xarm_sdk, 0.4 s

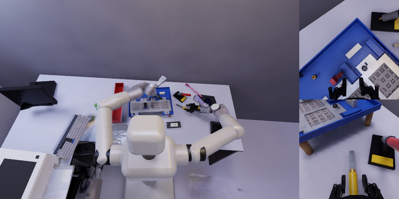R 468 -340 40, 42 70 -58, 86 -51 0, 35. L 539 -79 130, 37 -26 -89, -64 -77 -4, 27. Camera -182 1 1288, 51 -1 -86, -3 -100 0
right.set_servo_cartesian([468.4, -340.3, 39.8, -180.0, -54.9, 59.4])
right.set_gripper_position(431)
left.set_servo_cartesian([538.6, -79.5, 130.0, -177.5, -26.5, -40.6])
left.set_gripper_position(331)

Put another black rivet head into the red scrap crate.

right.set_servo_cartesian([468.4, -340.2, 39.9, -180.0, -54.8, 59.4])
right.set_gripper_position(439)
left.set_servo_cartesian([532.6, -117.2, 114.1, -180.1, -25.2, -40.6])
left.set_gripper_position(339)
